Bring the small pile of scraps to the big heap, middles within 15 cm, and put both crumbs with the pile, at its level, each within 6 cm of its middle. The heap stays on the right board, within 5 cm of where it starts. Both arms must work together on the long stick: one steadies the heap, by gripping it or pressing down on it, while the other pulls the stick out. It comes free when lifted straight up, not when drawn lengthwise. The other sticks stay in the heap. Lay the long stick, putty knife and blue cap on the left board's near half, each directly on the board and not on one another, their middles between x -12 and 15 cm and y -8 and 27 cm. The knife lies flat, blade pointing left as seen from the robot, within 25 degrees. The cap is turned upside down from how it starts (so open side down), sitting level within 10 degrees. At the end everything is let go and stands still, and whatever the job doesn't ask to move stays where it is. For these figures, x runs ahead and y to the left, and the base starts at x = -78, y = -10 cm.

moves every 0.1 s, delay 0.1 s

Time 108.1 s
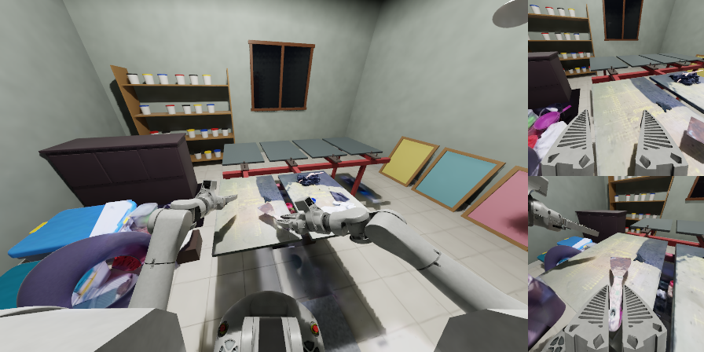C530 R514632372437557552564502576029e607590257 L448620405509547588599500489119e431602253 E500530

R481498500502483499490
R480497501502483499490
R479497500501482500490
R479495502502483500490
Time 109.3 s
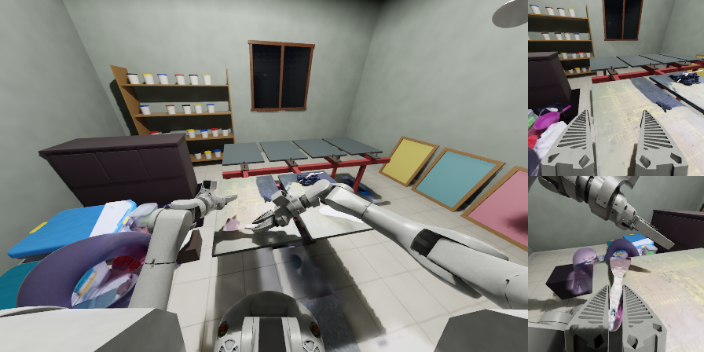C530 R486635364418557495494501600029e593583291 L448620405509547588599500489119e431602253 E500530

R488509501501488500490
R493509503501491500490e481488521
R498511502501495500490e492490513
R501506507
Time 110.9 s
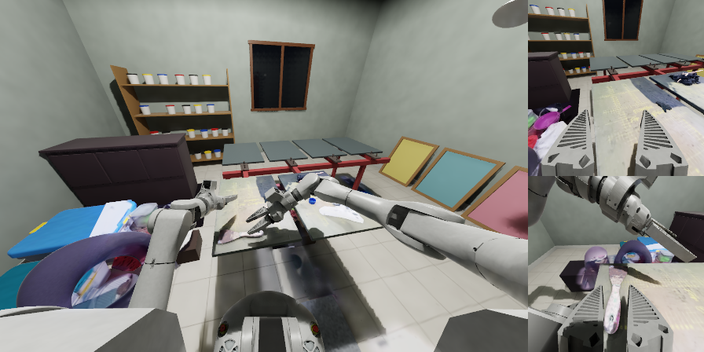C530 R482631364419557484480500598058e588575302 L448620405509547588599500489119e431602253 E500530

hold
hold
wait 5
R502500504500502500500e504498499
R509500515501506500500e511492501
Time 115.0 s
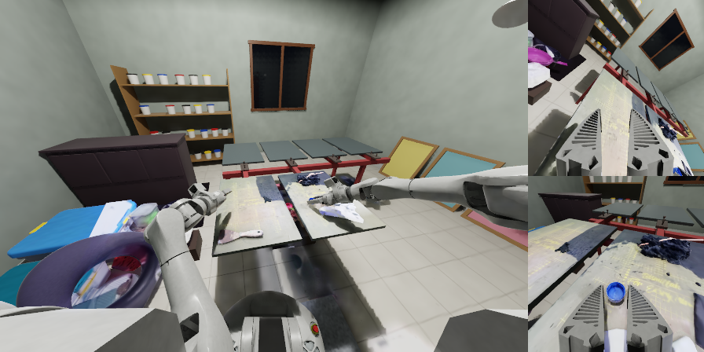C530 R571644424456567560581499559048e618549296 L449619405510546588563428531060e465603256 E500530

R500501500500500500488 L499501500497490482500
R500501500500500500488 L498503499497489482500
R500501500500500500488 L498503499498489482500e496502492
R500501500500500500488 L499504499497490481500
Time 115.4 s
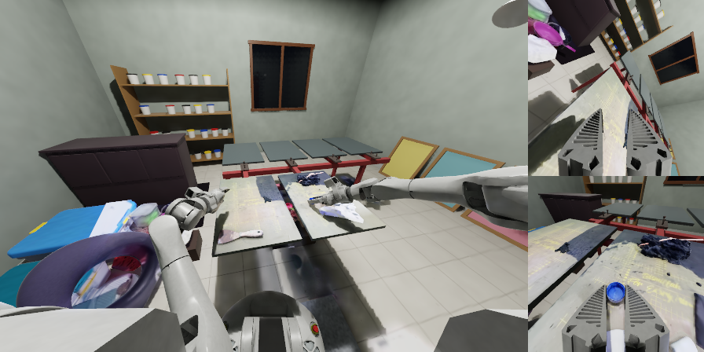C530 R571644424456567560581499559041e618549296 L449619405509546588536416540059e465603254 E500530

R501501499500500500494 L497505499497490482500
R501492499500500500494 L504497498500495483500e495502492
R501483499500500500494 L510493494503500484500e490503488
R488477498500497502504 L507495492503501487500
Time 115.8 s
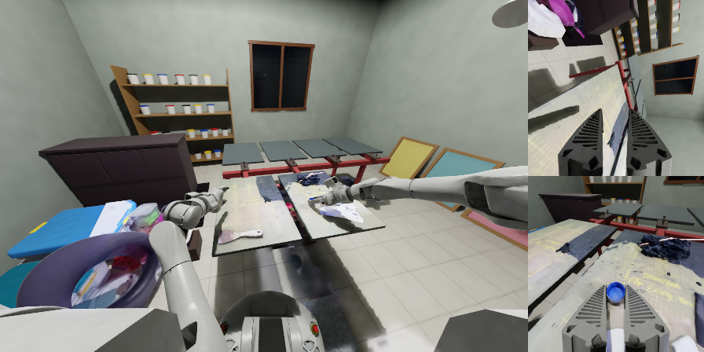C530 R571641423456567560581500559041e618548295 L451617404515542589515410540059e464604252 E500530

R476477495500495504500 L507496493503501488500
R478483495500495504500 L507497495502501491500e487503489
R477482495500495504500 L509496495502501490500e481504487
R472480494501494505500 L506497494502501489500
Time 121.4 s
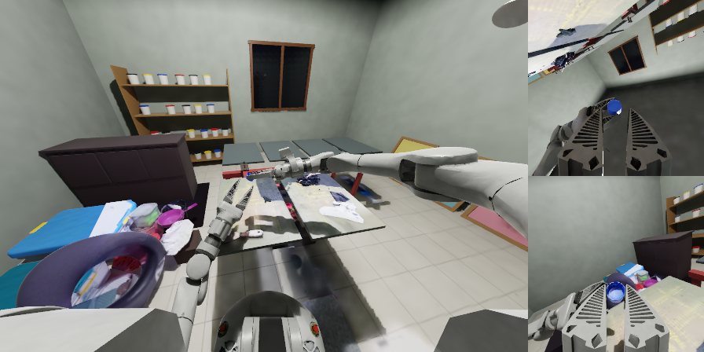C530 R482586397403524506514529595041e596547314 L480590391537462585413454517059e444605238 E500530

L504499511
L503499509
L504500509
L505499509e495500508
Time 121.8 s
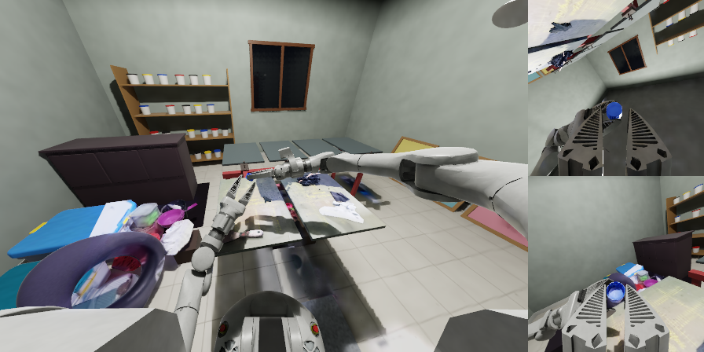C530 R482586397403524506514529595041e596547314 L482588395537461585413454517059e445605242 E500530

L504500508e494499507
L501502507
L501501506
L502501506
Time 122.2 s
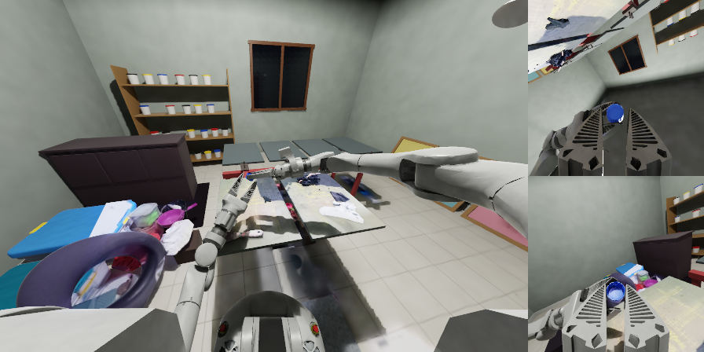C530 R482586397403524506514529595041e596547314 L483587397537461585413454517059e444605245 E500530

L502501506
L502501505
L502502503499500501494
L501503502499500501494
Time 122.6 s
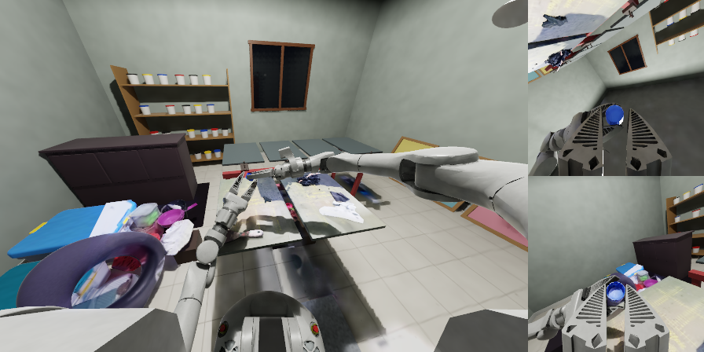C530 R482586397403524506514529595041e596547314 L484587399537462585413454517054e444605246 E500530

L501502501500500501488
L501502501500500501488
L501501500500500501488
L500501500500500500488
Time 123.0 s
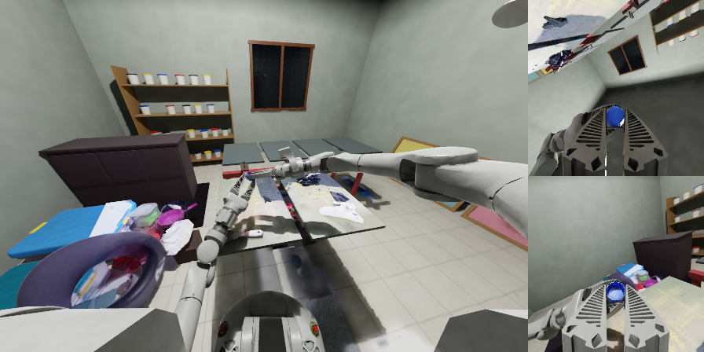C530 R482586397403524506514529595041e596547314 L484587399537462585413454517039e444605246 E500530

L500500500500500500488
L500500500500500500488
L500500500500500500494
R500500500500500500516 L500500500500500500494
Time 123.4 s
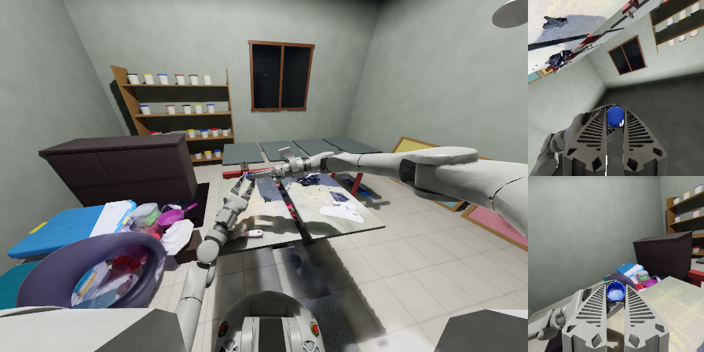C530 R482586397403524506514529595043e596547314 L484587399537462585413454517039e444605246 E500530

R500500500500500500516 L500500500500500500494
R500500500500500500511 L500500500500500500504
hold
R513489502
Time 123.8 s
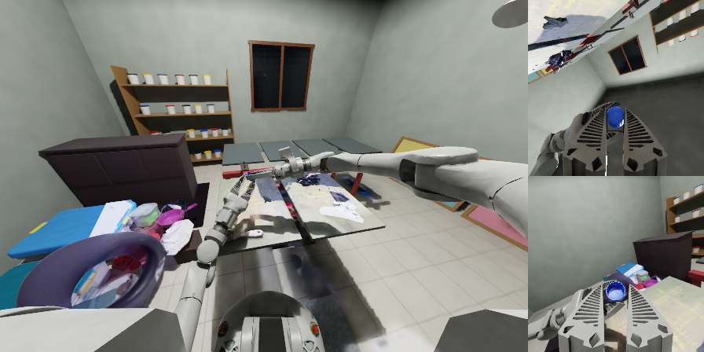C530 R483585397403524506514529595056e597546314 L484587399537462585413454517039e444605246 E500530

R526477504
R533470505500500500494
R533470504500500500494
R520482503500500500488
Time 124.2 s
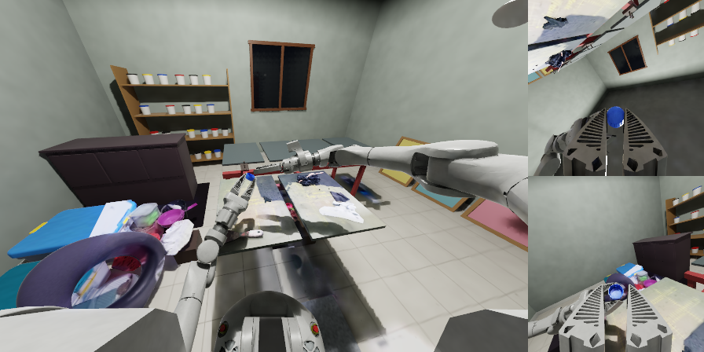C530 R493576398403525506513530595049e600543313 L484587399537462585413454517039e444605246 E500530

R507493502500500500488
R501499500500500500488
R500500500500500500491
R500500500500500500495
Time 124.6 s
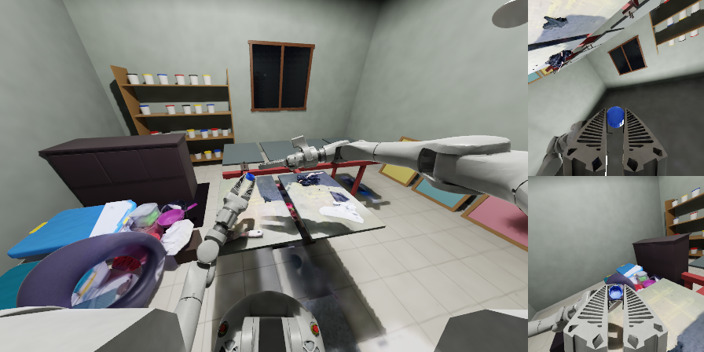C530 R495575399403525506514530595029e601541313 L484587399537462585413454517039e444605246 E500530

hold
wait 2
L500500500506494514500
L500500500512488527500
L498495499517484536500
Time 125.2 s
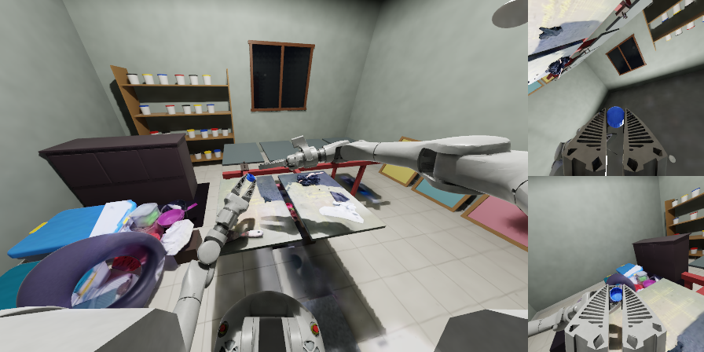C530 R495575399403525506514530595028e601541313 L484589399537463585423436505039e443605246 E500530

L498495499520481543500
L496497499521478546500
L496497499522477549500
L496496498523477550500
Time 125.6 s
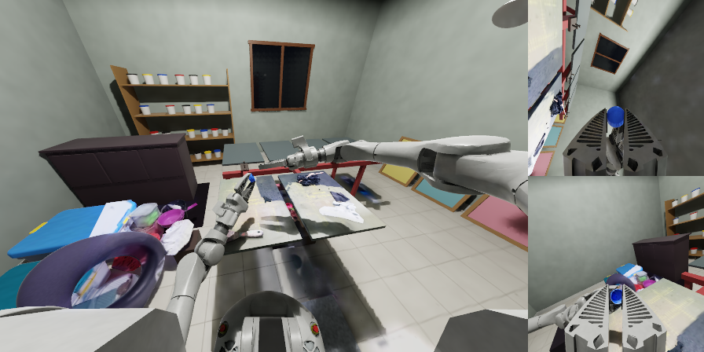C530 R495575399403525506514530595028e601541313 L485588400538463585478407470039e441605244 E500530

L494495498524477550500
L494496498522478547500
L495496499521479545500
L492506499511492532500
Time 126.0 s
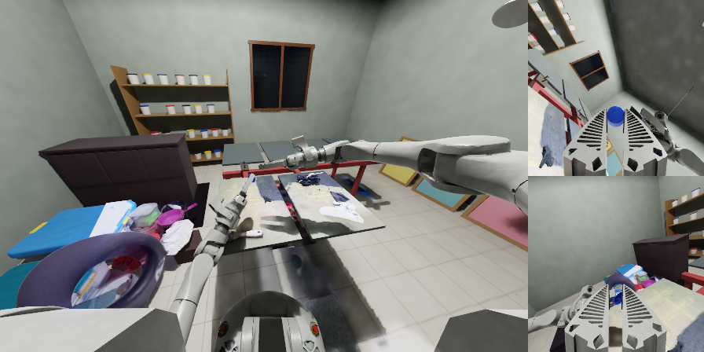C530 R495575399403525506514530595028e601541313 L484589399539464585556436447039e436604243 E500530

L488516499501503519500e473494501
L489521499497507517500e469492502
L493521499496508516500
L492521500496508517500
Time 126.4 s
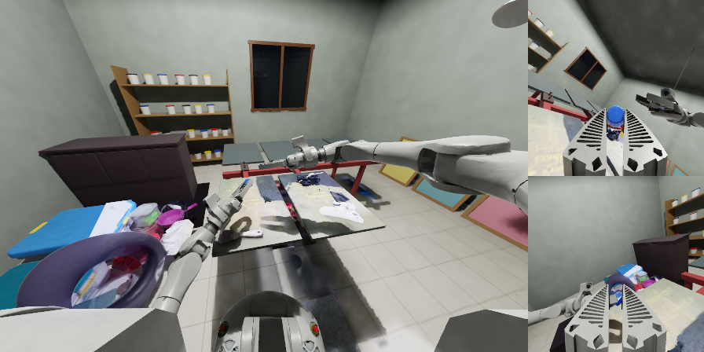C530 R495575399403525506514530595028e601541313 L481596399551476582565448445039e427601244 E500530

L491521500496508517500
L490521499496508517500
L490521499496508517500
L490521500496507517500
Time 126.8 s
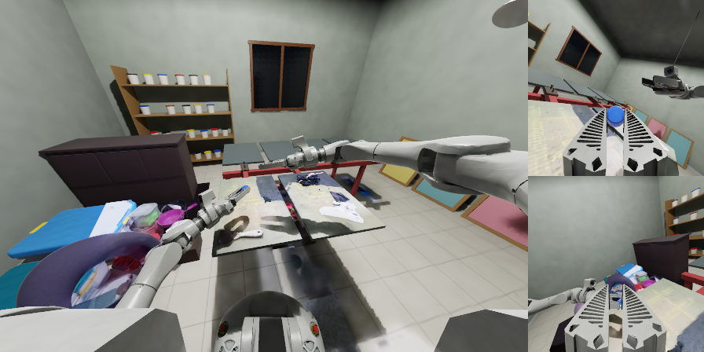C530 R495575399403525506514530595028e601541313 L477606398564495577569460440039e414595249 E500530

L489522501496507517500
L490522500496508516500
L490522500496508516500
L489522500496507517500
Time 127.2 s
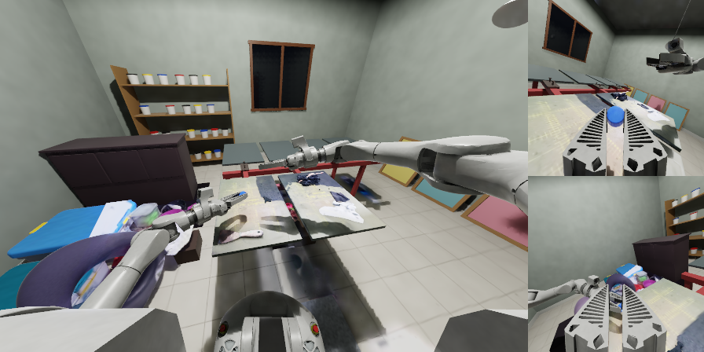C530 R495575399403525506514530595028e601541313 L474615398571516569570473434039e405587255 E500530

L488521501496507517500
L488521501496507517500
L488520502496507517500
L488520501496507516500
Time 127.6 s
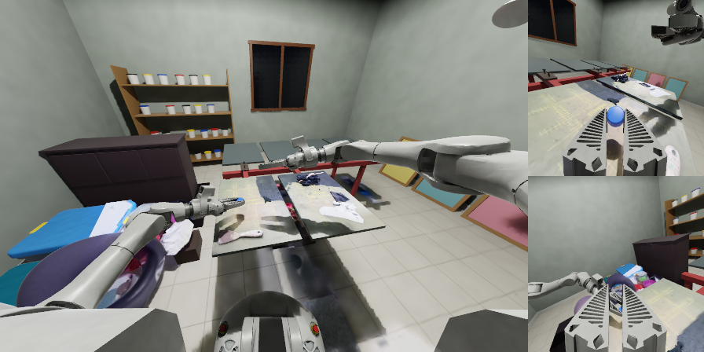C530 R495575399403525506514530595028e601541313 L470626398571537559568485428039e399579263 E500530

L487519502496507516500
L489518502496507516500
L490516504497507515500
L492514504497506513500
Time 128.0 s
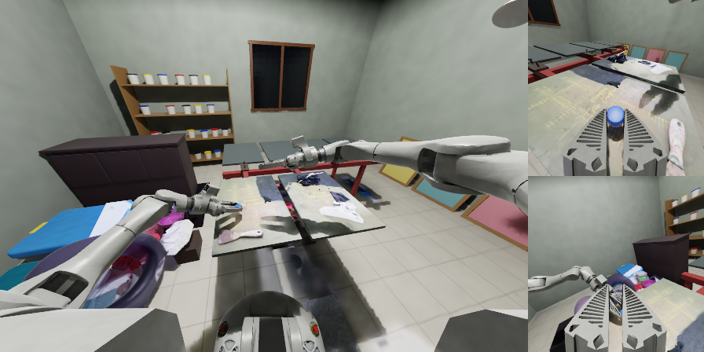C530 R495575399403525506514530595028e601541313 L467636397566557548562495422039e396572272 E500530

L494511504498504511500
L497508503499503508500
L499508502499503506500
L499506502499501503500
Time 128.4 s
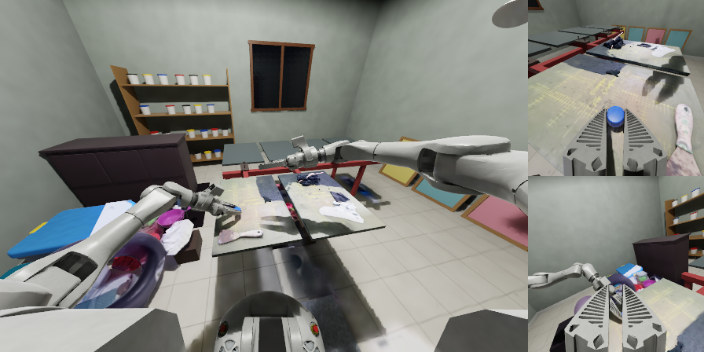C530 R495575399403525506514530595028e601541313 L465641398561567543558500418039e397568278 E500530

L500504501
L501505500
L501506499
L501503500501500500520
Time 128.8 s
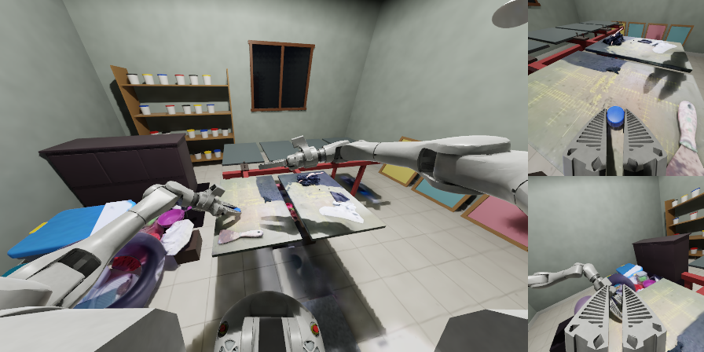C530 R495575399403525506514530595028e601541313 L465642398560567543558500419039e397568279 E500530

L501502500501500500520
L501501499500501500513
hold
L501482500
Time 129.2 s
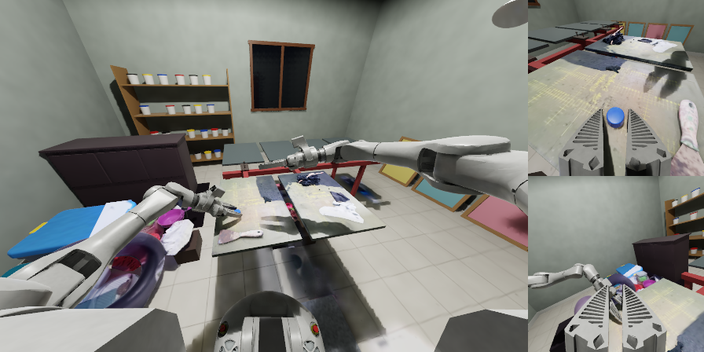C530 R495575399403525506514530595028e601541313 L465642398560567543558500418056e396567279 E500530

L501464500
L501456500
L501456500
L501474500
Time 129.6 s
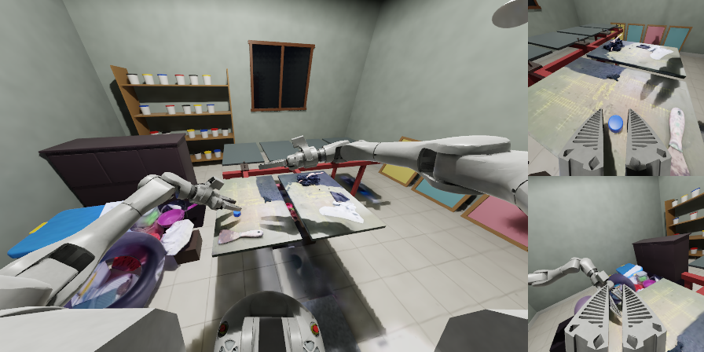C530 R495575399403525506514530595028e601541313 L465628398560567543558500418056e395564279 E500530

L501490500
L501499498
L502499498
L502499498
L502499498
hold
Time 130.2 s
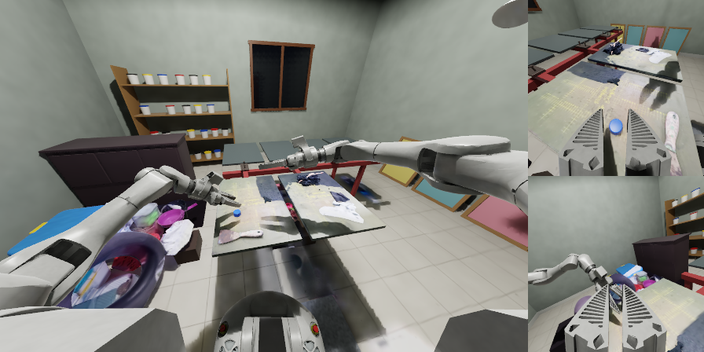C530 R495575399403525506514530595028e601541313 L465626398561567543557501418056e394563280 E500530

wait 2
B505498500
B508495500
B512491500
B514488500
B515486500
B516485500
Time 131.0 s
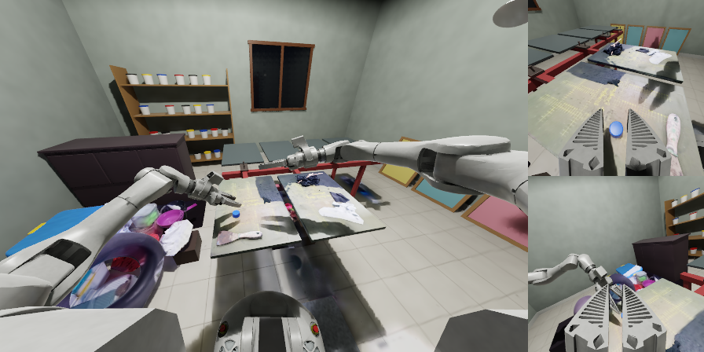C530 R497575400403525506514530595028e602541314 L466626399561567543557500418056e395563281 E500530

B516484500
B516484500
B516484500
B516484500
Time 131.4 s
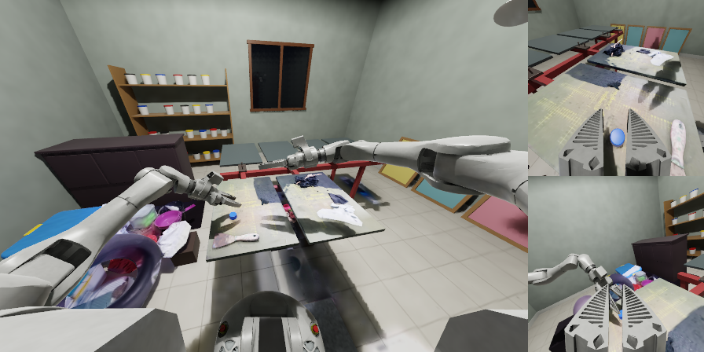C530 R499577403403525508515530594028e603543315 L469627402561567542556500417056e395565285 E500530

B516485500
B516485500
B516485500
B516485500
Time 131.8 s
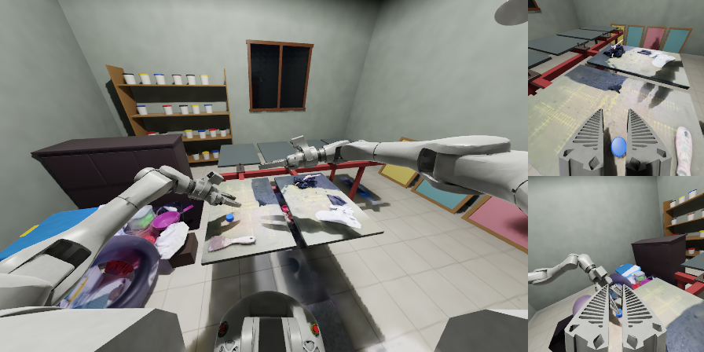C529 R497572404403525507514530594028e602539317 L467623403561567542557500418056e394560285 E500530

B516485500
B516484500
B516484500
B516484500
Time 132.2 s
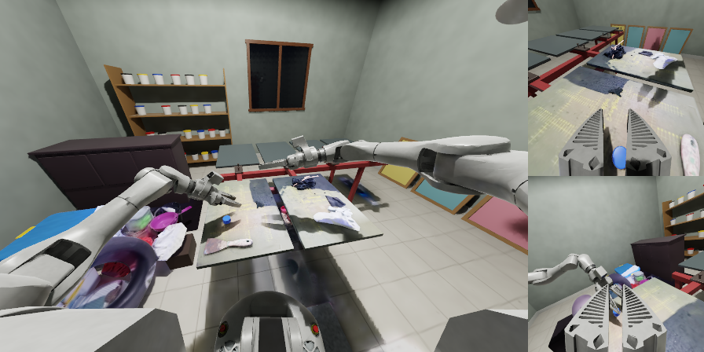C530 R496574403403525508515530594028e600541315 L466625402561567542556500417056e393562285 E500530

B516484499
B516485500
B516485500
B516485500
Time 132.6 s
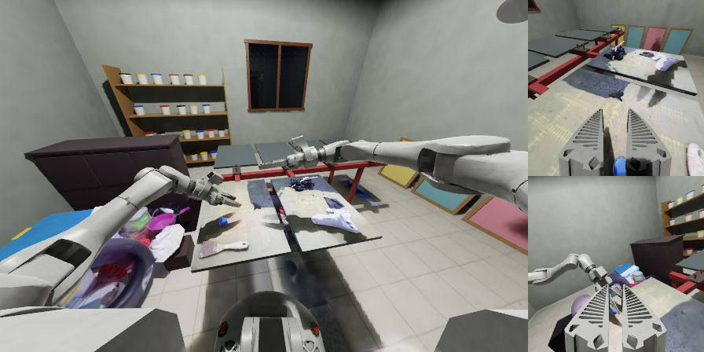C530 R497576403403525507514530594028e602542316 L467627401561567543557500418056e395564284 E500530

B516485500
B515485500
B515484500
B515484500
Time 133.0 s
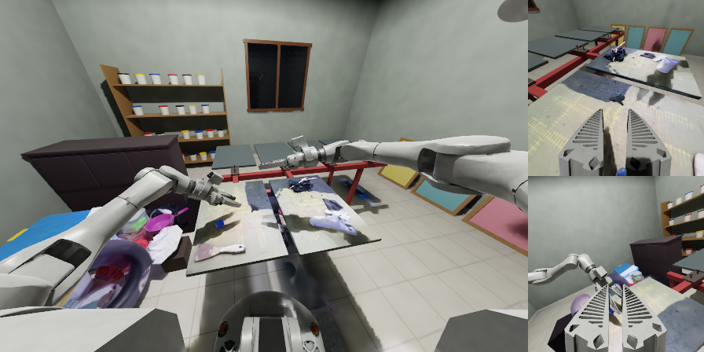C529 R497572404403525507514530594028e602539317 L467623403561567543557500418056e395560285 E500530

B516484500
B516485500
B516485500
B516485500
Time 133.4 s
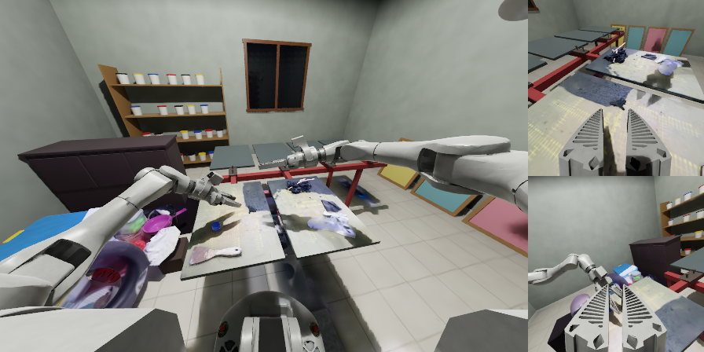C530 R496571405403525506513530595028e603538319 L466622403561567543558500418056e395559285 E500530

B516485500
B516484500
B516484500
B516484500
